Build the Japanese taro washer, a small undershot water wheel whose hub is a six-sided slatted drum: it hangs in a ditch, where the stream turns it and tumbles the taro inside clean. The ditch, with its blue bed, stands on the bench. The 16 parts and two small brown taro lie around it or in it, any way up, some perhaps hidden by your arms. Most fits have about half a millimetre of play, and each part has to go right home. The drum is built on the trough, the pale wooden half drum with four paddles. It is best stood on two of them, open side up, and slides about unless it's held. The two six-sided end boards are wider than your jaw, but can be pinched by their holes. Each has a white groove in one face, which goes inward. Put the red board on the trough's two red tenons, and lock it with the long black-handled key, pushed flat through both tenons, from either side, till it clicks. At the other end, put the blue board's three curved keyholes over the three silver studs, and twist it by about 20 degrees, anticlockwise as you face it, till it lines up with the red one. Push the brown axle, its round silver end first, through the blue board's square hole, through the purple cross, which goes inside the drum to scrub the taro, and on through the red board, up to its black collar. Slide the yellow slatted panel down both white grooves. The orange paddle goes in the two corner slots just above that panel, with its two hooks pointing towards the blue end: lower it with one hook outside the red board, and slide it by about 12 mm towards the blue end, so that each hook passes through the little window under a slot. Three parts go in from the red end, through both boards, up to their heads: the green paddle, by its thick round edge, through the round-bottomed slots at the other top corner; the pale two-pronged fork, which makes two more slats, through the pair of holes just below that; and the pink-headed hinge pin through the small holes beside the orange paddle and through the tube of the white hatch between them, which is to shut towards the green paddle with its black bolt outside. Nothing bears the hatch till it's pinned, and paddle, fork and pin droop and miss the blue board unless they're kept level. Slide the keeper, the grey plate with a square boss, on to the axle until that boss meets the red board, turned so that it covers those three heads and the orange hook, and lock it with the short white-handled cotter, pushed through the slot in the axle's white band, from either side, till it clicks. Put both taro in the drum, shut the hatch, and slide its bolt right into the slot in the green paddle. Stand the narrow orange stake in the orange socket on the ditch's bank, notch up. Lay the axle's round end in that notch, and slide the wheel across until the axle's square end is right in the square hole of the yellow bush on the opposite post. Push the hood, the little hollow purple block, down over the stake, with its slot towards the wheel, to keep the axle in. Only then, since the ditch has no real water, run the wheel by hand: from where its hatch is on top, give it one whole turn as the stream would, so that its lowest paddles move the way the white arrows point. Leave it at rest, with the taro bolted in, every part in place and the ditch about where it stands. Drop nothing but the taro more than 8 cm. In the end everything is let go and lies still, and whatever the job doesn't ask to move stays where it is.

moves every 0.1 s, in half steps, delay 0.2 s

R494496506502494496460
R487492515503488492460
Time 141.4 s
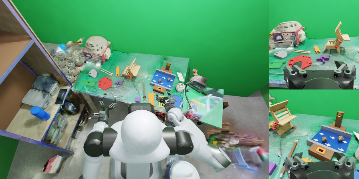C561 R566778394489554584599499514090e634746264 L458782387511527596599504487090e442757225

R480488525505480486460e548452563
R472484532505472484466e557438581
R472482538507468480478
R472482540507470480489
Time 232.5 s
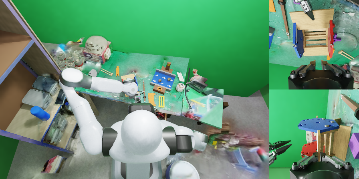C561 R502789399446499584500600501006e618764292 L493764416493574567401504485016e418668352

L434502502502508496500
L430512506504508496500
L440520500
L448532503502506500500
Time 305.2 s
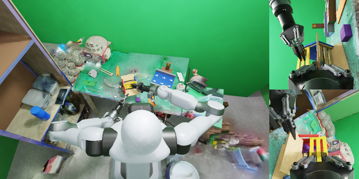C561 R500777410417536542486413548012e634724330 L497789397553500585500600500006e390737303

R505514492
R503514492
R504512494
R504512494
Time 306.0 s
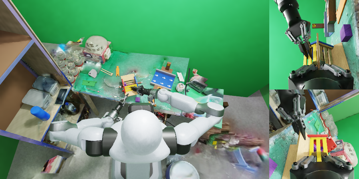C561 R500782407417536542486413548012e635726328 L497789397553500585500600500006e390737303

R504506498
R504506498
R504506498
R504506498
R502506498
R502506498
R502504498
R502504498
R502504498
R502504500
R502504500
R502504500
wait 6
R500504500498500500514 L500500500500500500518
R500502500498500500507 L500500500500500500518
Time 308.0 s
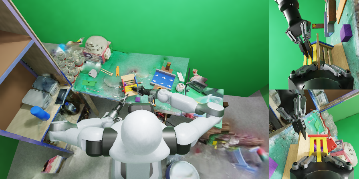C561 R501782407417536542486413548012e635726328 L497789397553500585500600500006e390737303

R500500500 L500500500500500500515
hold
hold
hold
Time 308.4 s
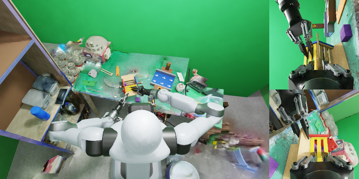C561 R501783407417536542486414548018e635726328 L497789397553500585500600500023e390737303

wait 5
R514492493 L491500487
R527484486502498500500 L484500473
R535472484502498498540 L471504452
R535462484502496496540 L466504438
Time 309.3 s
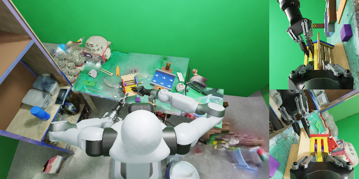C561 R504783405417537541486414549018e637724326 L495788395553499585500600501023e389736301

R516460495504496500539 L479506457
R504442506504490496520 L490500475498504504500e488486475
R502426506501484488509 L491492479500508506500e484478475
R509404513505482484500 L485494485499512510500
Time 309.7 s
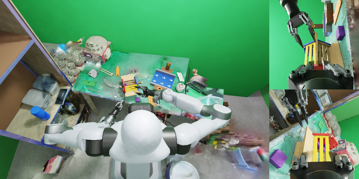C561 R509781401417541538480416550063e640719322 L490789387553500585500600500023e386732297

R507400510503478482500 L491492491497516512500
R503414512503482488500 L494486498497512512500
R511420517505482486500 L496484496497518516500
R521428509503476478500 L498480494495526520500
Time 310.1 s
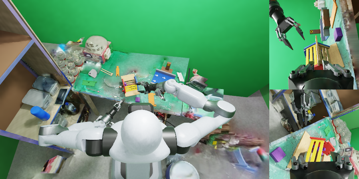C561 R512766401419554524461421547068e641711326 L488787384561506579491600499023e381723294

R531430516504476476500 L488472503498526524500
R537450516504476474500 L492466504498526524500
R549478515504478474500e486482527 L493460510498528524500
R555496513506478474500e487488521 L493456514499528522500
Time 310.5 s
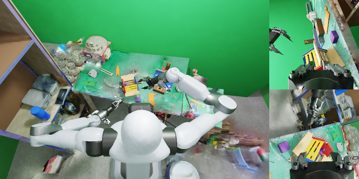C561 R520759400429570508438433540068e639705331 L487784383573520565475597498023e377712292

R557514510504480474500 L491454521501526522500
R549518511504482474500 L491456521501524522500
R531514510505488484500 L493464518501516514500
R525520508505488484500 L493464518501516514500
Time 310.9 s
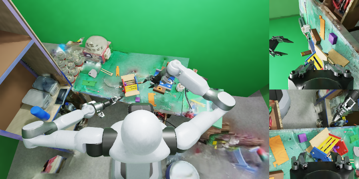C561 R533765401446584499419448529068e636702336 L486777385580534549460592502023e376704290

R532536506504484476500 L491466517499522520500
R518524505505486484500 L489466523503516516500
R512528507505488484500 L491468523501514514500
R516544507507486478500e480482527 L493468516497520518500
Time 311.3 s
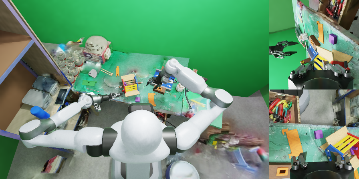C561 R540773401459591496410460520068e633701339 L485770388582542539451587508023e376702291

R506536504505488482500e480476525 L494464524501516514500
R504538504505490482500 L494466524503516514500
R504550508507488480500 L493468518499520516500
R498548502505488482500 L494464524501516514500
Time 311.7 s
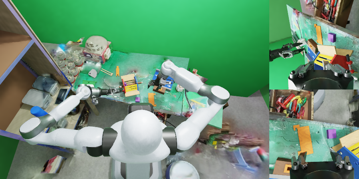C561 R545782401473596496404474513068e630699343 L484765389581551528444582513023e376702295

R498546502505490482500e468484530 L492466525501516514500
R496544504505490484500e466478532 L491474515499516516500
R498536504505490486500 L485476513499516518500e526352566
R496524506505494490500 L479478515499514518500e530364556
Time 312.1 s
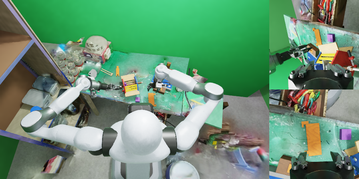C561 R547795401490599497401491504068e624700349 L485759392579559517439577520023e379693305

R492516504503494492500 L473478518499514518500e543360553
R492514504502496494500e477476519 L475480520499512516500
R490510507502496498500e479470517 L483488515499510514500
R493502508504496498500 L489490511501508512500
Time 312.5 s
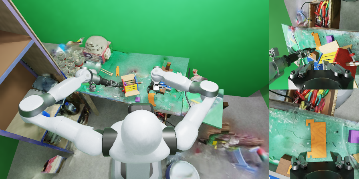C561 R549802401499600498400499501068e619699353 L483754395575566508435571526023e385671315

R492500506 L490492507501506510500
R488496507 L492490506499506508500e542442523
R486494505e489478509 L493490508499508508500e548440525
R484492505e489472509 L489490511501508510500
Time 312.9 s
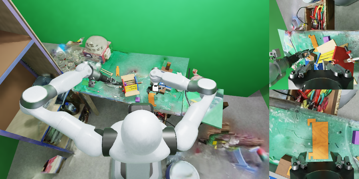C561 R550803401501600498400501499068e617696355 L482751396572570504432568529023e391660320

R489488509 L490496507500504506500
R486488507 L494500504
R486490505 L496504500
R490492503 L498504500e506492502
